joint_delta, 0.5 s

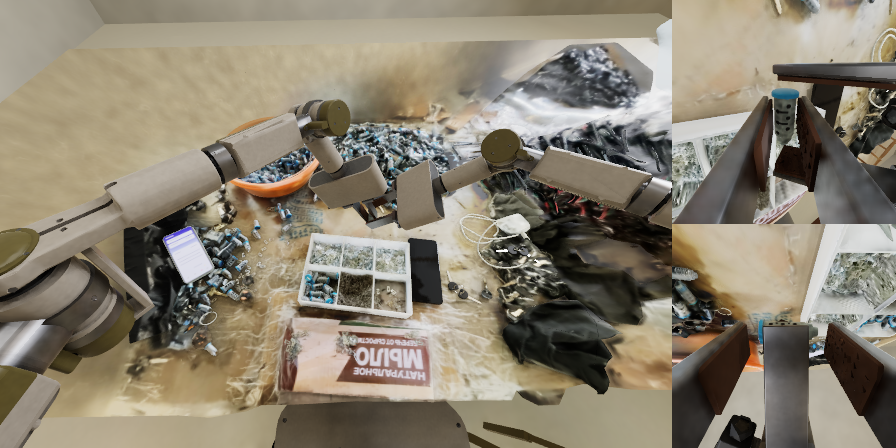R joints -16 82 -50 -61 -48 -60, 628 19 112, 7 72 -69, -100 9 -1, 55. L joints 11 90 -40 -107 65 -30, 629 26 107, -2 -48 -88, -5 -88 48, 16. Camera 256 98 627, 55 2 -83, 3 -100 -1

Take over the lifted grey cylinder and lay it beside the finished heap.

R497510514504497491486 L500500500500500500484
